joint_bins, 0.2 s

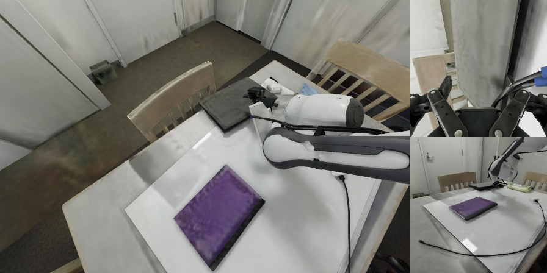R joints -19 60 11 -86 18 193 59, 827 -189 74, 72 -13 -68, -68 6 -73, 88. Camera 655 194 544, 34 -29 -89, -65 -76 0

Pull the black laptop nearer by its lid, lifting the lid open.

130 125 125 129 130 124 129 255
